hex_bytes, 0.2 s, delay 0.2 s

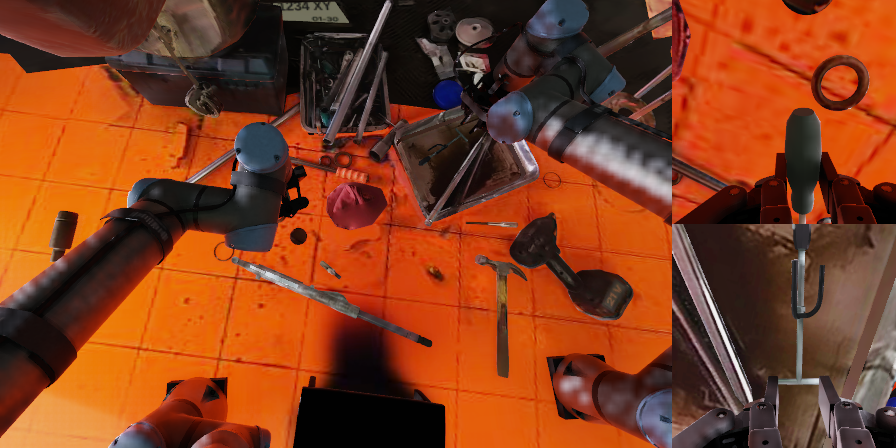R 388 659 443, 0 100 -1, -60 1 80, 29. L -121 672 259, -7 98 17, -92 0 -39, 23. Camera 755, 3 97 23, 100 -3 0

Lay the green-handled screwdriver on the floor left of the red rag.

800800800800800800A92A059BB8107F77F47A6FFE
